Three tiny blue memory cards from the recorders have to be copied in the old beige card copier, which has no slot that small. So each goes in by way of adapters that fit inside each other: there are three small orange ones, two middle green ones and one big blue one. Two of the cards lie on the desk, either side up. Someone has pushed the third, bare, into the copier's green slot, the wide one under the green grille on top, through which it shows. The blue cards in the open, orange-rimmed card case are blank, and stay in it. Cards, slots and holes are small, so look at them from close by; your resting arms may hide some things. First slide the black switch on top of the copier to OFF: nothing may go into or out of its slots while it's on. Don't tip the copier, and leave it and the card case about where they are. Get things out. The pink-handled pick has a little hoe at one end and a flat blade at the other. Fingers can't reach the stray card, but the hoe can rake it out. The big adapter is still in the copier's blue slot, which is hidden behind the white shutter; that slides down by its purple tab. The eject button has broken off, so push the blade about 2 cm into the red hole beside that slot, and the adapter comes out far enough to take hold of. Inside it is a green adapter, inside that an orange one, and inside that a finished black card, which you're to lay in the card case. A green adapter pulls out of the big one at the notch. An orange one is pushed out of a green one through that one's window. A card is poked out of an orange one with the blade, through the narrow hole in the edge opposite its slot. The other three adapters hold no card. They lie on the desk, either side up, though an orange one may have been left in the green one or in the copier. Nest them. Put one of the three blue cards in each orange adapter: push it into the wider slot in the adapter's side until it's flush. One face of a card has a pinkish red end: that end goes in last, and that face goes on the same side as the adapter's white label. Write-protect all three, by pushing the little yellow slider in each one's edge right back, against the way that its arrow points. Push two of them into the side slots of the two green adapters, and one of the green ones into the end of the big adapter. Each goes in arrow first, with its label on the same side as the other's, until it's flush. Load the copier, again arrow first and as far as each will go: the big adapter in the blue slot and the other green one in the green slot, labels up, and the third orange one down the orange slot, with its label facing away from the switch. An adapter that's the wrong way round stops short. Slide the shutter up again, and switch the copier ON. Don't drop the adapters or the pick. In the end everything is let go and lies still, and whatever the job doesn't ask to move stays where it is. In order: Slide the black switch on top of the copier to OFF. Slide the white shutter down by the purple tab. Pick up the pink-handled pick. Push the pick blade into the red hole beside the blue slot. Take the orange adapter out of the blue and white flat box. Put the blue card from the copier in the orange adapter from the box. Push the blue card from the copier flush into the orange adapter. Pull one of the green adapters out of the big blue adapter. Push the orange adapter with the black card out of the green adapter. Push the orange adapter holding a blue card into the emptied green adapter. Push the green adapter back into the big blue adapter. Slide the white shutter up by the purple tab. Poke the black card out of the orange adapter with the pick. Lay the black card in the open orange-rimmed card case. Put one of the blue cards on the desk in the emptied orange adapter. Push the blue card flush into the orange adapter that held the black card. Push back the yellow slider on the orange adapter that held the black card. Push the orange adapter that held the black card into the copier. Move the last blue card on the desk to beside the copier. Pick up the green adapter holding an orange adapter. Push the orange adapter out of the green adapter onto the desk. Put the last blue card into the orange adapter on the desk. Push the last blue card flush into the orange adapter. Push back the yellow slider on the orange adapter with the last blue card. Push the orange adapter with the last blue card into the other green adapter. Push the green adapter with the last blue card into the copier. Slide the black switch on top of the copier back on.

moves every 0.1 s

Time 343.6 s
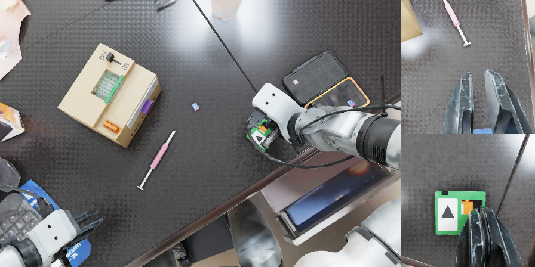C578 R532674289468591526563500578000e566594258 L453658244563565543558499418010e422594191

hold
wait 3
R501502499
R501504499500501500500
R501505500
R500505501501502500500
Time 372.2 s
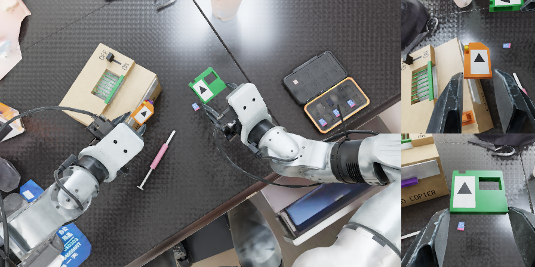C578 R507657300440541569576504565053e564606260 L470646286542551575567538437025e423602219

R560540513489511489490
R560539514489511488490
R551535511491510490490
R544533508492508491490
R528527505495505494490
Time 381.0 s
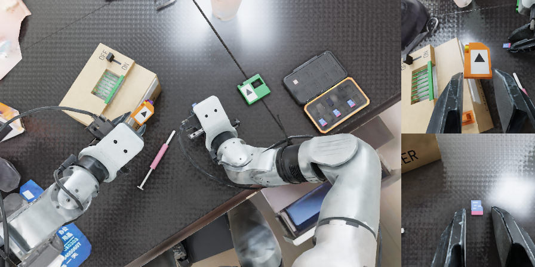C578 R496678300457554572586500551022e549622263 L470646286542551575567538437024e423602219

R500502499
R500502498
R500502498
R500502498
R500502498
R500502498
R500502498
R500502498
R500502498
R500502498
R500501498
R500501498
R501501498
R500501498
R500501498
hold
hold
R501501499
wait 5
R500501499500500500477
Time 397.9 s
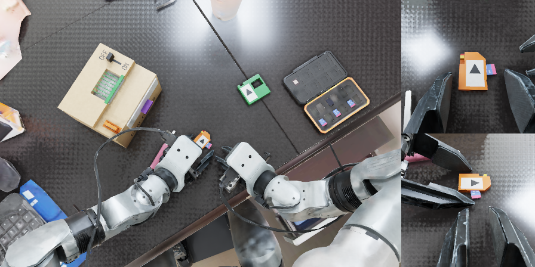C578 R507674275435554554565501576017e564614257 L498678280555554564576500435046e439628229

hold
hold
hold
L499500500
L499501500
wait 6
L500502499
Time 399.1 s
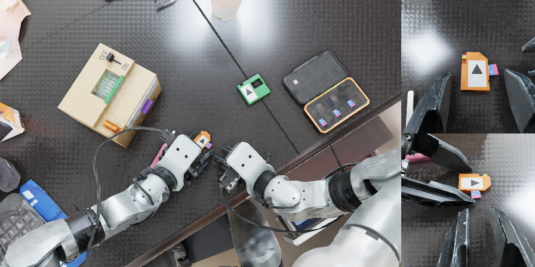C578 R507674275435554554565501576017e564614257 L498678281555554564576500435046e439628229

L500503499
L500503499
L500502499
L500502498
L500503498
L500502498
L500502498
L500503498
L500502498
L500503498
L500503498
L500502498
L499502498
L500502498
L500502498
L500502498
L500502498
L500503498
L500502498
L500502498
L500502498
L500502498
L500502498
L500502498
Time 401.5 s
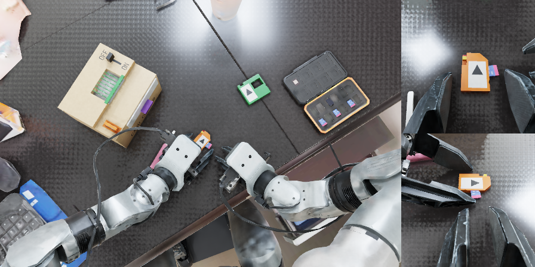C578 R507674275435554554565501576017e564614257 L498678281555553565576500435046e439629229

L500502498
L500502499
L500502499
L500501500499500500460
L500501501499501500460
L500501500499501500467
L500501501499500500475
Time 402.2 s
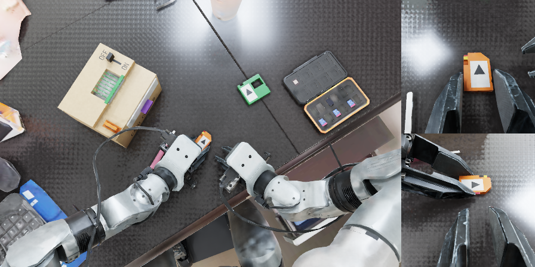C578 R507674275435554554565501576017e564614257 L498678281555553564576500435025e439629229

L500501501499500501475
L500501501500500501475
hold
hold
L499498500
L499495500
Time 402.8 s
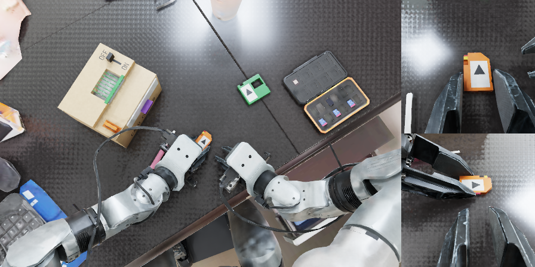C578 R507674275435554554565501576017e564614257 L498678281555554564575501434025e439628229

L499495500
L500496502
L500496503
L500496503
L500496503
L500496503
L500496503
L500496503
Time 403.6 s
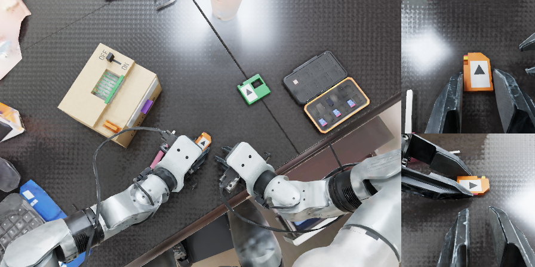C578 R507674275435554554565501576017e564614257 L498678280555555563575501434025e439628229

L501496503
L500496503
L501496503
L501496502
L501496502
L501496502
L501496503
L501497503
L501496503
L501496503
L501497503
L501497503
L501497503
L501497503
L501497503
L501496502
L500497502
L500497502
R499496498500497500500 L500491502
R499491497500493499500 L500485501
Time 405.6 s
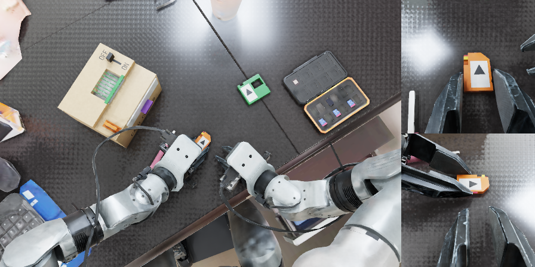C578 R507673275435553554564501577017e564613257 L498677280554555563575501434025e438627229

R496492492499482498513 L498485490500509499490
R493495487499473496513 L496488479500517498490
R492500483499463494508 L492493467500527499490
R493502482499457493500 L493495459501534498490
R495504481499455492500 L494496460501533499490
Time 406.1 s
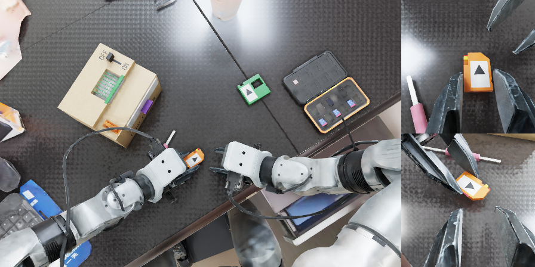C578 R503670270420557517520499598029e564606260 L494673269572555543552499415025e431621225

R496504481499455491500 L494498464501529499490
R498505483499460492500 L496504477501519500490
R498505486499465493500 L496509487501511500490
R500508493500477495500 L499507495501505500490
R500510499501486497500 L498504498
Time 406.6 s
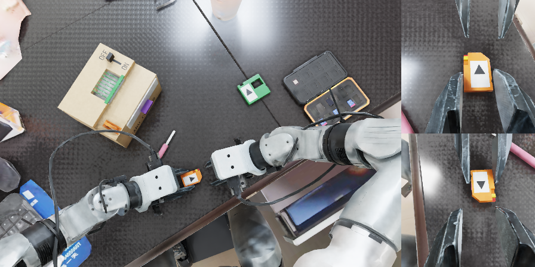C578 R502673263428564475468501595029e558605264 L492675262580554526532499405025e429620224

R500507502501494499500
R499502504
R498499505
R497498504
R497498504
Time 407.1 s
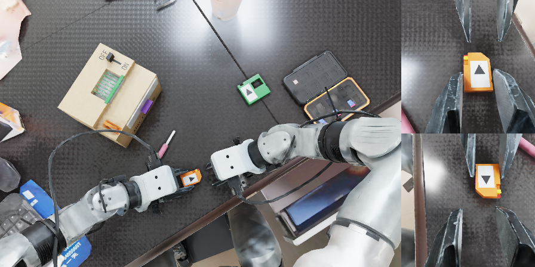C578 R502674262429565472465502593029e557606265 L492675262580554526532499405025e429620224

R498498504
R498498504
R498498504
R498498504
R498498504
R498498504
R498499504
R498499504
R499499503
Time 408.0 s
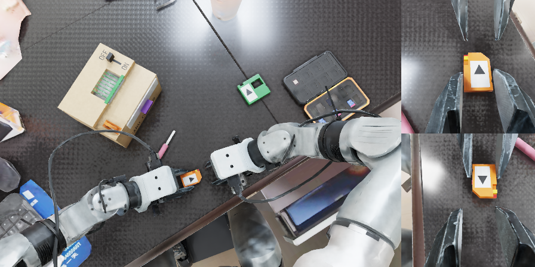C578 R502674263429565473465501594029e557606265 L492675262580554526531499405025e429620224

R499499501
hold
R499499501
R499499501
R499499501
R499499502
R499499501
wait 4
R496500500
R494500499500502500500
R492501498
R492501498
R494501499
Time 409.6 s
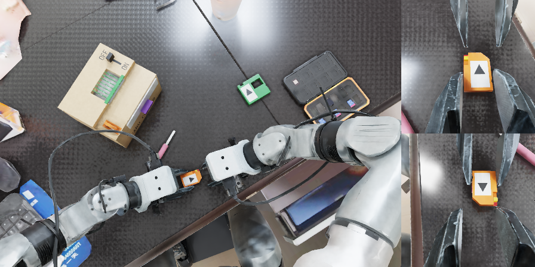C578 R500674262429565473465501594029e557606265 L492675262580554526531499405025e429620224

R497500500
hold
hold
hold
hold
hold
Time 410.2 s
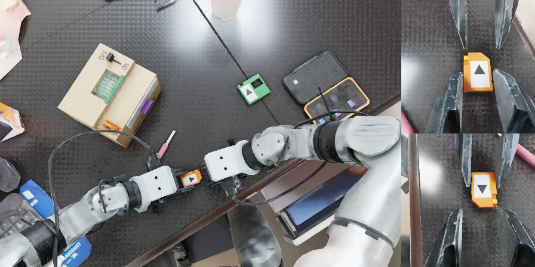C578 R499674262429565473466501594029e556606266 L492675262580554526531499405025e429620224

hold
hold
R499501501500501500500
R499501501500502500500
hold
hold
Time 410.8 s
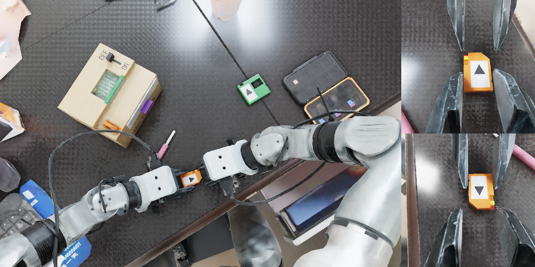C578 R498674263428565475467501594029e556606266 L492675262580554526531499405025e429620224

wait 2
R499501499
R498500498
R496500497
R495500497
R494500498
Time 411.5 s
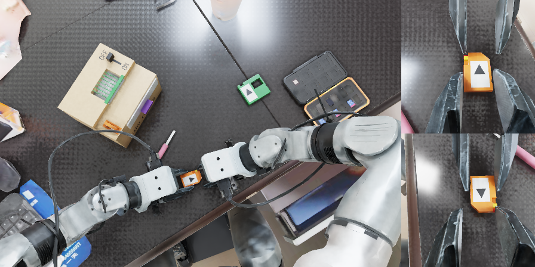C578 R498674262428565475468501595029e556607266 L492675261580554526531499405025e429620224

R494499498
R495499499
R495499499
R494499499
R495499499
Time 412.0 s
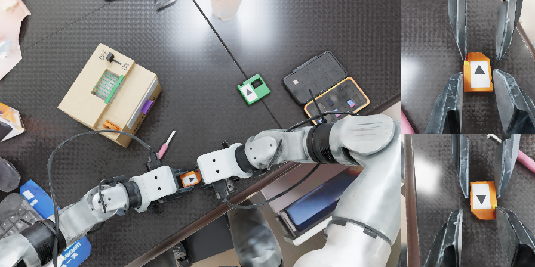C578 R496674261428565475468501595029e555607266 L492675261580554526531499405025e429620223

R495498499
R494498498
R494498498
R495498498
R495497498 L502499500
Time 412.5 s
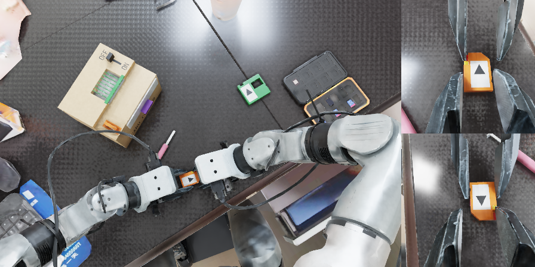C578 R495675261429566476469501595029e555607266 L492675261580555526532499405025e429620223

R497497499 L502499500
R499497500 L502499500
R501497500 L502499500
R502497501 L502499500
R504499501
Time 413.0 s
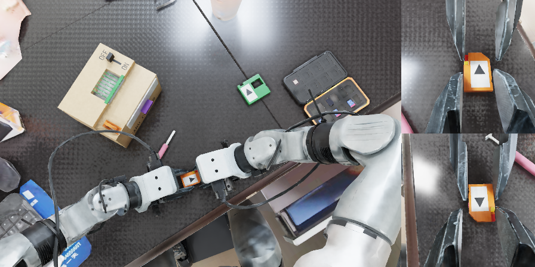C578 R496674261428565476469501595029e555606266 L492675261580554526531499405025e430620224

R505500502
R506500502
R506500502
R506500501
R505501501
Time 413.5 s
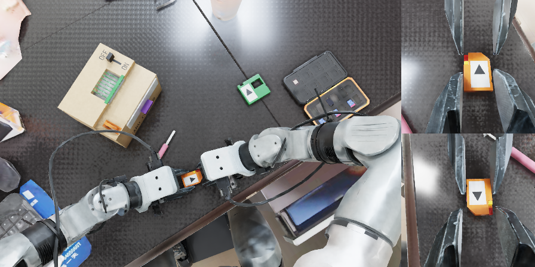C578 R497674263428565476469501595029e556606266 L493675261580554526531499405025e430620224

R504501500
R503501499
R502500499
R502501499
R502501499
R501501499
hold
hold
R501500498
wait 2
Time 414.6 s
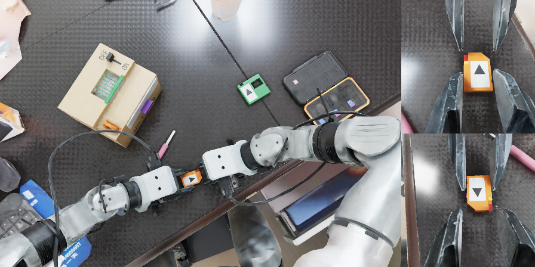C578 R498674263428565476469501595029e557606265 L492675261580554526531499405025e430620224

hold
R507498501
R513495503
R520488510500504501540
R523483515500509500540
R525487527500523502527
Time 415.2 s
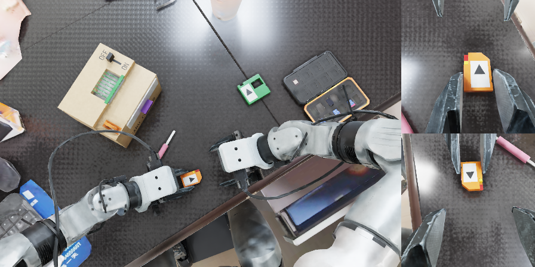C578 R506670267427565482476500597065e561602263 L492675261580554526531499405025e430620224

R524494536500535503507
R525499545501543504500
R526499550502545504500
R526498551502545504500
R528499551502546504500
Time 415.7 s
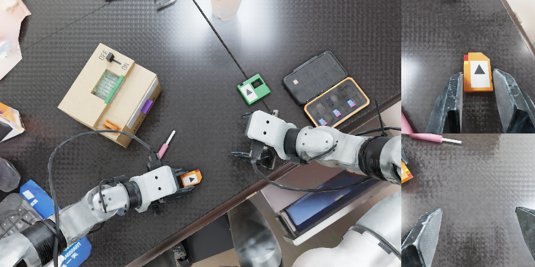C578 R517670285427562528535499594069e567602258 L492675261580554526531499405025e430620224

R530499551502546504500
R531499550501546504500
R528500545501540503500
R525502538501536503500
R518509524501523501500
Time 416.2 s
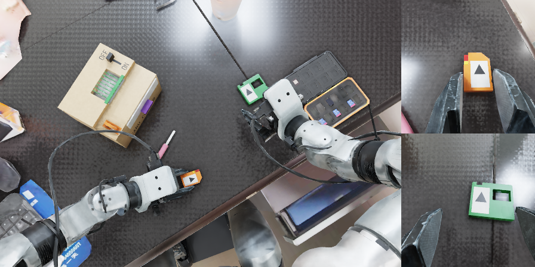C578 R526671303452559565581501559069e567604258 L492675261580554526531499405025e430620224

R512513515501513500500
R508509508501505499500
R506503506501503500500
R505500504
R505500503
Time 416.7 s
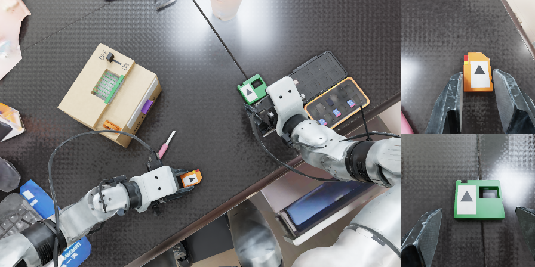C578 R528673305457558569585501553069e565607258 L492675261580554526531499405025e430620224

R503500502
R503500502
R503500502
R503500502
R503500502
R503500502
R503500502
hold
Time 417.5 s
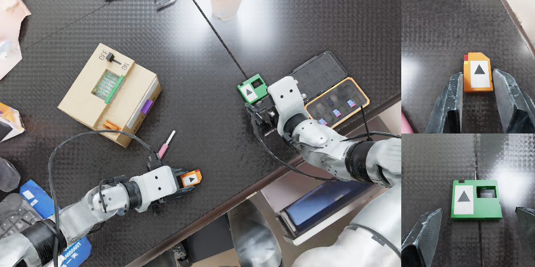C578 R529674305457558569585501552069e565608258 L492675261580554526531499405025e430620224

hold
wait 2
R499503500
R498507500
R499509500
R501509501
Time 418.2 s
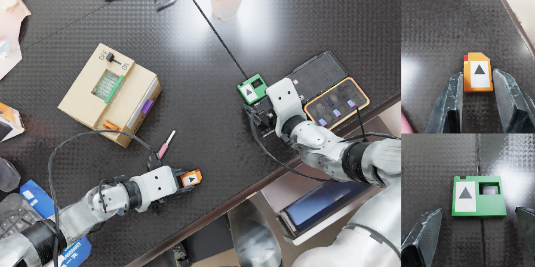C578 R529676305457558569585501552069e565610258 L492675261580554526531499405025e430620224

R501507501
R500507501
R501504501
R500502501
hold
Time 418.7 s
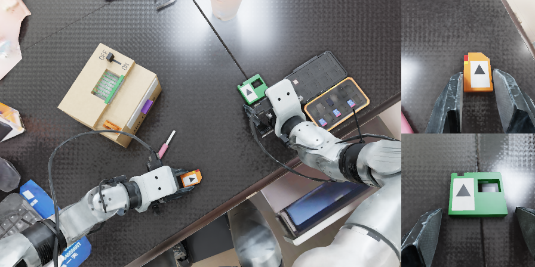C578 R529678306457558570586501552069e564612258 L492675261580554526531499405025e430620224

hold
R500501499500500499460
R501501499500500499460
R500501499500500499460
R500501499499500499460
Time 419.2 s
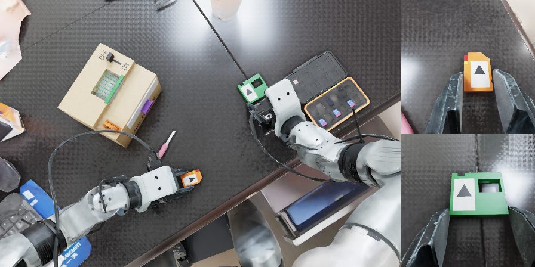C578 R529678306457558570586501552053e564612258 L492675261580554526531499405025e430620224

R500501499499500499460
R500502498499499499460
R501498498
R501495498
R500496498
